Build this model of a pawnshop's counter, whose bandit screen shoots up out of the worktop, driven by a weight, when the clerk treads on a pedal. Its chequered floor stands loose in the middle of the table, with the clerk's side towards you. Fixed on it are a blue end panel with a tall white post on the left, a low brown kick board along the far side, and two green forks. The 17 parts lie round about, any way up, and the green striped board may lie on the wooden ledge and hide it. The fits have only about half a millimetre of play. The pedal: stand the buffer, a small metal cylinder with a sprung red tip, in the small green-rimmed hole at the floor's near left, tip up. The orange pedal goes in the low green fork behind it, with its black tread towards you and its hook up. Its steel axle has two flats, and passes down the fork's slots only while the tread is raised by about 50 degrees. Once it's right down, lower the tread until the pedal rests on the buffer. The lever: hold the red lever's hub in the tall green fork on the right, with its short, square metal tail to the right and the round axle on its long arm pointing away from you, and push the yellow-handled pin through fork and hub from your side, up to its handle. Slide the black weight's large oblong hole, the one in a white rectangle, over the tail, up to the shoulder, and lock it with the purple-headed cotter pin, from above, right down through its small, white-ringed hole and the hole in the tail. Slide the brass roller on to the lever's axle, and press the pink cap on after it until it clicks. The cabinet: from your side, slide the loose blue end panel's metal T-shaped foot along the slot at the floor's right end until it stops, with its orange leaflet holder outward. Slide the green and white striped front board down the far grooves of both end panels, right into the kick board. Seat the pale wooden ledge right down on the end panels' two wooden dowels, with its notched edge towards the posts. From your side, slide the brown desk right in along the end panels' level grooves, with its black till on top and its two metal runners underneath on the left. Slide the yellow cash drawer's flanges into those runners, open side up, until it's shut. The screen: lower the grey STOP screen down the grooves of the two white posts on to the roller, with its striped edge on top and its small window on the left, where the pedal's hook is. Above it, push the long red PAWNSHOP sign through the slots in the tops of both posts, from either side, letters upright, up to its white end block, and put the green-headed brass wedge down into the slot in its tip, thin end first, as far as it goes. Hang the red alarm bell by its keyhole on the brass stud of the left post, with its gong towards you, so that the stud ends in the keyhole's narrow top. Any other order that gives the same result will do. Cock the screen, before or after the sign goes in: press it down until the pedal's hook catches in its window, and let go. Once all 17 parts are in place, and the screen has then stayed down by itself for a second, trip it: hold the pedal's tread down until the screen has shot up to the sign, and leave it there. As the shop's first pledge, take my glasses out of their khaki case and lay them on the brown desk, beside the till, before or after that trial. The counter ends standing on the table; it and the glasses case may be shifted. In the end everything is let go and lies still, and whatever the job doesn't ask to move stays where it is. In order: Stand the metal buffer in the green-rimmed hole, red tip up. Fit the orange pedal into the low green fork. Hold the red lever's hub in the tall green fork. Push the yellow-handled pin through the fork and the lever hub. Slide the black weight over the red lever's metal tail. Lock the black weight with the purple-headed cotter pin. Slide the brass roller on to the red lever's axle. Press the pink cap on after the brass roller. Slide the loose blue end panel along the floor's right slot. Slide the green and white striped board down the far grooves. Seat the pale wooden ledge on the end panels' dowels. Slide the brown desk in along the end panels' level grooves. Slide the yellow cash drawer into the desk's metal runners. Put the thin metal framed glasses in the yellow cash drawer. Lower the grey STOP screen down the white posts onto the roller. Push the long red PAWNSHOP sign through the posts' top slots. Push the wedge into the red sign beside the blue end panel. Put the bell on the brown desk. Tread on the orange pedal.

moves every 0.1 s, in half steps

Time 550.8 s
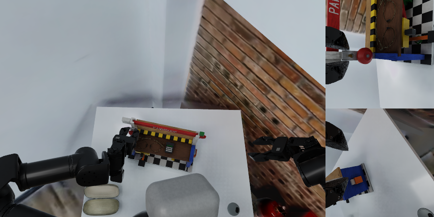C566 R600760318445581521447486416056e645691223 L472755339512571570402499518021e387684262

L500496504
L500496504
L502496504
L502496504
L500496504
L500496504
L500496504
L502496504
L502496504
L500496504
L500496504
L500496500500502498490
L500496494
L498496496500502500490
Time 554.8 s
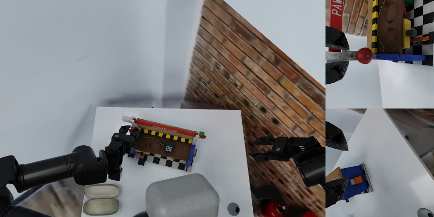C566 R600760318445581521447486416056e645691223 L472754340516570570402501521021e387684261

L498506498
L498506500
L500506502
L500504502
L500504506
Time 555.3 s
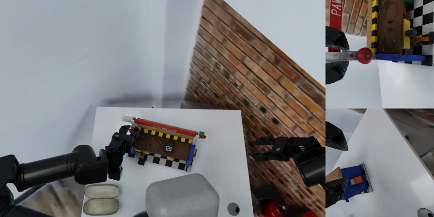C566 R600760318445581521447486416056e645691223 L472754341516570570402501521021e387684262

L501504508
L500504506
hold
hold
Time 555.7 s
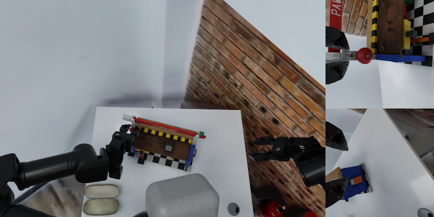C566 R600760318445581521447486416056e645691223 L473754342516570570402501521021e387684262

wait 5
L496502498498502500490
L496502496498506502490
L494500498
L498500498
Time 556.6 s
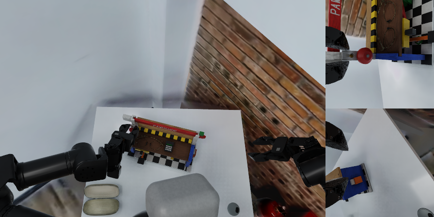C566 R600760318445581521447486416056e645691223 L472754342517571569403500524021e387683262

L500500500
L500502500
L500500502
L502500504
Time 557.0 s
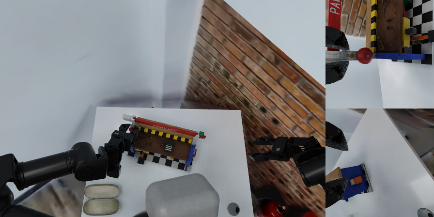C566 R600760318445581521447486416056e645691223 L472755343517571569403500523021e387683262

L504500506
L504500506
hold
hold
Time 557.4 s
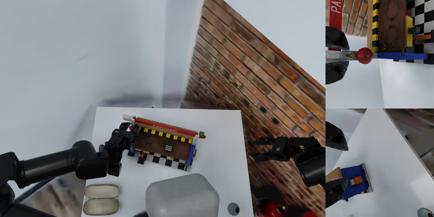C566 R600760318445581521447486416056e645691223 L472754344517570569403500523021e387683263

L502502496
L502500496
L502500496
L502502496
L502502496
L502502496
L502502496
L502502496
L502502496
L502502496
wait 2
L502502500
L502502504
L502502504
hold
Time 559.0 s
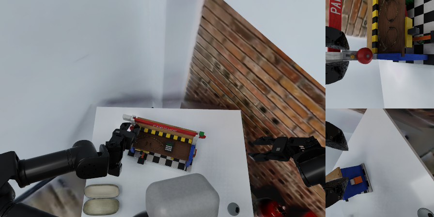C566 R600760318445581521447486416056e645691223 L473755344517571569403500524021e388683264

hold
hold
L498506502
L498510502
L498514500
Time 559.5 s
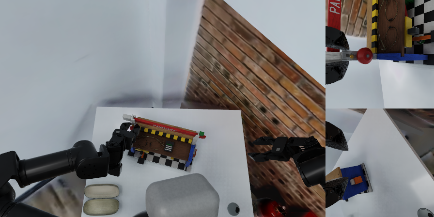C566 R600760318445581521447486416056e645691223 L473755344517570569403500524021e388683264

L498512500
L498516498
L498522496
L498520494
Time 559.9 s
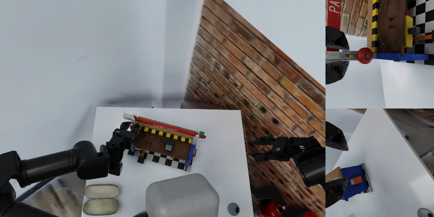C566 R600760318445581521447486416056e645691223 L473756345517569570403500524021e388684264

L497520492
L499512492
L499510492
L499510492
L499510492
L499510492
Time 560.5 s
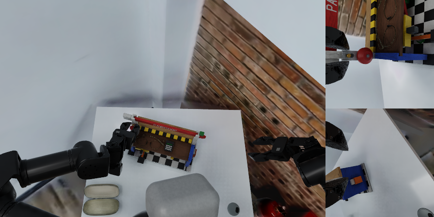C566 R600760318445581521447486416056e645691223 L473757345517570570403500524021e388684264

L499510492
L500506494
L502504496
L502502496
L502502496
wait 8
L502502498500500498514
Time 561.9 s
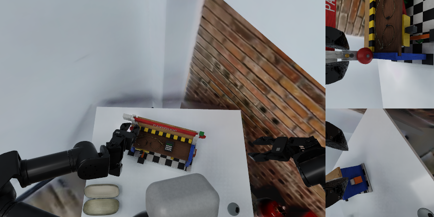C566 R600760318445581521447486416056e645691223 L473758345517570569403500523022e388684264

L502502498500500498513
L502502496500500500511
L498492506502498500505
L499490508
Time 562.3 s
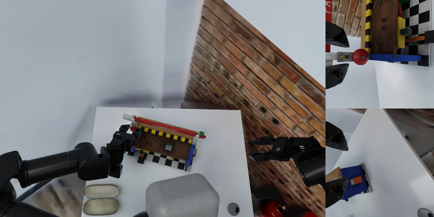C566 R600760318445581521447486416056e645691223 L473759343517572568403501524033e388684264

L499490510
L499488512
L499488512
L499488512
L497488512
L497488512
L499490508
L499490508
L499490508
L499492508
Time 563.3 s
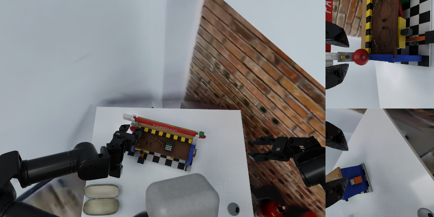C566 R600760318445581521447486416056e645691223 L473759343517571568403501523033e388684264

L499492508
L498494506
L498494506
L498494506
L498496504
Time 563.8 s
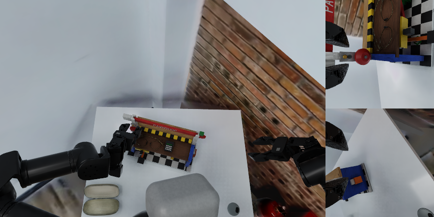C566 R600760318445581521447486416056e645691223 L473758344517571568403501523033e388684264

L498498502
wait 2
L497488492
L495480484
L506466467500500496500
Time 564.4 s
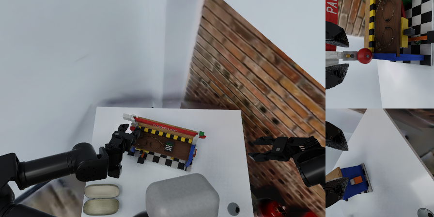C566 R600760318445581521447486416056e645691223 L472756342517571569403501523033e387684262

L515458457499500492500
L535462451501500486500
L546470448501498482500
L543482453497498484500
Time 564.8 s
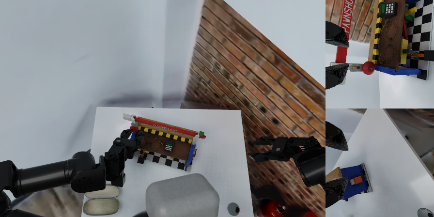C566 R600760318445581521447486416056e645691223 L479748333523568569403511521033e385685258

L547500456497500482500
L555510458500500478500
L560522449496500478500
L556538450497502480466
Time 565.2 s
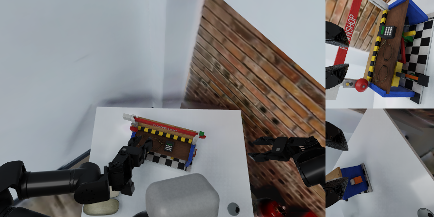C566 R600760318445581521447486416056e645691223 L489749327532563571405525520029e386689260

L553550454499504480466
L550562450496504478475e513556515
L545568457497504480494e515560511
L539572463499504480500
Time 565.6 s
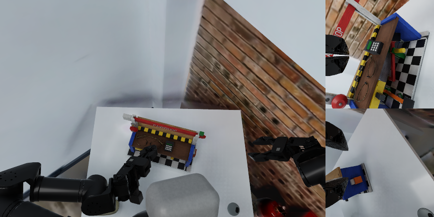C566 R600760318445581521447486416056e645691223 L498757320541557571410537523000e389697263

L538572465499504480500
L522554472495504488500
L520554474499504488500
L527556480503504482500
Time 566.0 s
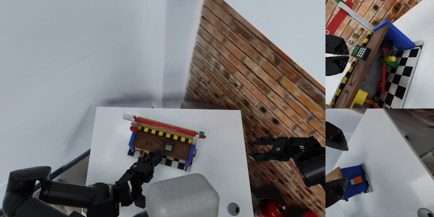C566 R600760318445581521447486416056e645691223 L504767316551549571417549527000e392707265

L530582468499506482500
L518554477499502490500
L518554479501502488500
L527558480505506480500
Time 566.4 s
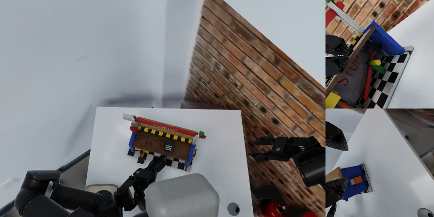C566 R600760318445581521447486416056e645691223 L509778313558540571424558530000e397716266

L524574476503506482500
L515556481499504490500
L515544487499502490500
L516534493503502488500
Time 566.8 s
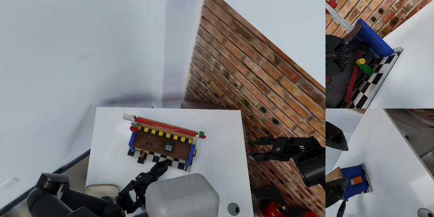C566 R600760318445581521447486416056e645691223 L512787310564533570431565533000e403725265

L515538491501502492500
L512530495502502494500
L512520497502502494500e511522489
L508516497500502496500e507516487
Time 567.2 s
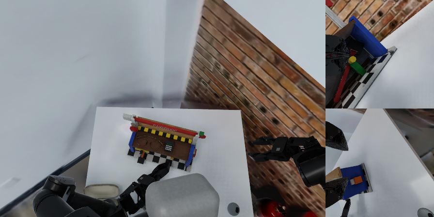C566 R600760318445581521447486416056e645691223 L514792309566529569435567535000e406730264

L508514499500500496500
L508512501500500496500
L508514501500502496500
L508512503
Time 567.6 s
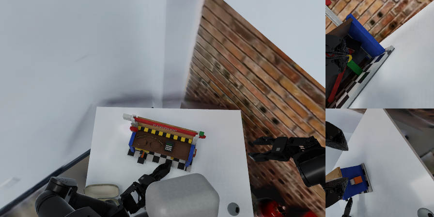C566 R600760318445581521447486416056e645691223 L515795310567527569436569535000e408732263

L508510503502500496500
L506504500
L502506498
hold
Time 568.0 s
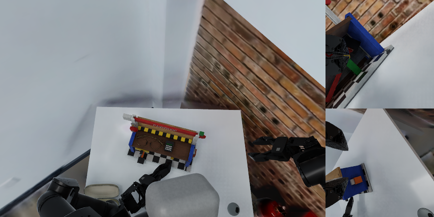C566 R600760318445581521447486416056e645691223 L516796310568526569438569536000e409733263

hold
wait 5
L502498506
L505498514500502500500
L505498512
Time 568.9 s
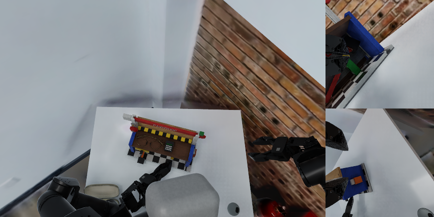C566 R600760318445581521447486416056e645691223 L517796311568526568438570536000e409733263

L503496512
L505500510
L505498514
L505498512
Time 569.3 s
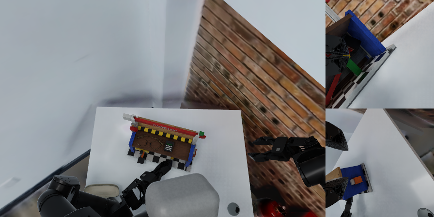C566 R600760318445581521447486416056e645691223 L517796313568526568438570536000e409733264

L503498512
L503500510
L503500508
L501498508
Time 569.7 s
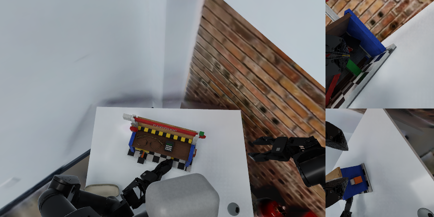C566 R600760318445581521447486416056e645691223 L518796314569526568438570536000e410733265

L499496508
L499496508
L499496508
L499496508
L499496508
L498496506
L498496504
L500498504
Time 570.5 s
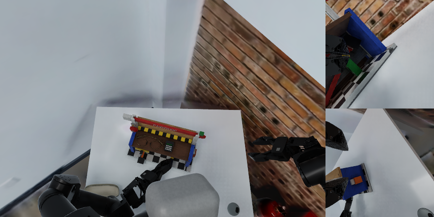C566 R600760318445581521447486416056e645691223 L518796315569526568438570536000e409732265

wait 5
L494498494498500502500
L487498487496500504500
L473498482491500509500
L462504477485502513500
